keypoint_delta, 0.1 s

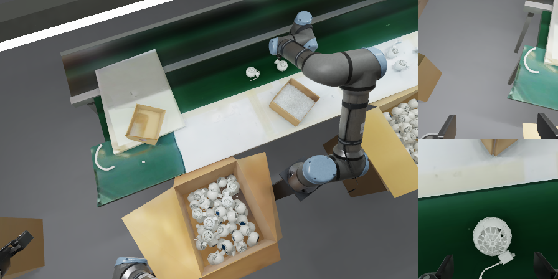R 453 1295 933, 1 100 0, -97 0 -25, 88. L -589 834 -52, -28 87 40, 81 -1 59, 87. Camera 1379, 0 95 31, 100 0 0

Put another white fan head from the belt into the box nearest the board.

R499521500500500501500500501 L500500500504500503496500497
